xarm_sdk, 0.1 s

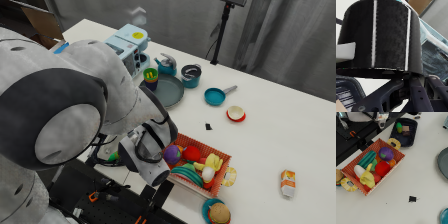R 393 163 186, 41 88 -23, 77 -21 60, 8. Camera 72 -255 871, 53 28 -80, 47 -89 0
arm.set_servo_cartesian([392.9, 163.0, 185.8, 110.6, -50.0, 138.9])
arm.set_gripper_position(82)

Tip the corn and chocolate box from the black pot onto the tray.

arm.set_servo_cartesian([399.5, 165.8, 202.6, 117.9, -37.4, 140.5])
arm.set_gripper_position(0)
